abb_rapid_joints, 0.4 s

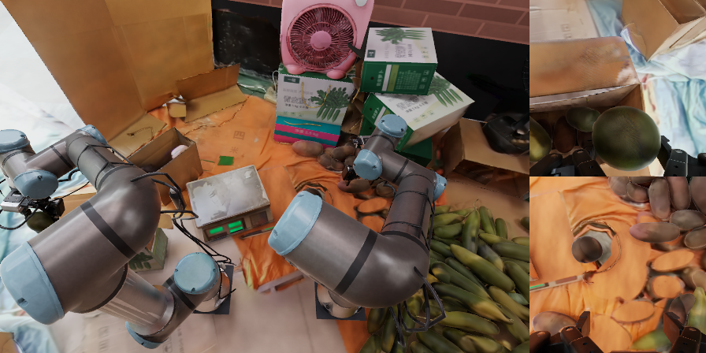R joints 56 -106 130 -114 -90 -218, 360 -299 337, 0 0 -100, 9 -100 0, 83. L joints 140 -86 108 -112 -71 47, 148 742 379, -26 21 -94, -2 97 23, 68. Camera -195 43 1211, 54 0 -84, 4 -100 2
T_ROB_R: MoveAbsJ [56.3,-105.8,130.1,-114.2,-89.5,-218.4], vmax, fine, tool0;
T_ROB_R: g_MoveTo 83.0;
T_ROB_L: MoveAbsJ [139.7,-86.0,108.3,-112.0,-70.7,46.6], vmax, fine, tool0;
T_ROB_L: g_MoveTo 68.4;

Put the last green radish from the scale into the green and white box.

T_ROB_R: g_MoveTo 83.2;
T_ROB_L: MoveAbsJ [139.8,-84.5,110.4,-115.7,-70.7,46.7], vmax, fine, tool0;
T_ROB_L: g_MoveTo 32.5;
